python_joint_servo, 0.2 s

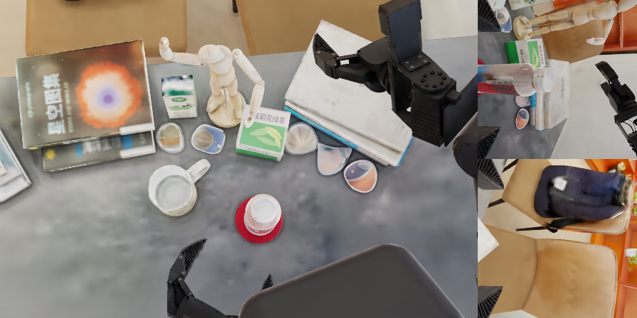R joints -1 -17 -8 -142 -48 82 -24, 483 -214 208, 80 14 -58, 16 -99 -1, 108. L joints 66 40 -12 -145 -1 1 -4, 184 44 161, 66 -67 -34, -71 -71 0, 108. Camera 156 57 1089, 18 -5 -98, -28 -96 0
right.servo_j([-0.011, -0.289, -0.142, -2.475, -0.829, 1.433, -0.417])
right.gripper.move(0.108)
left.servo_j([1.149, 0.693, -0.211, -2.523, -0.023, 0.009, -0.078])
left.gripper.move(0.108)

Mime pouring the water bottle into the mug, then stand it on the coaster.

finish()
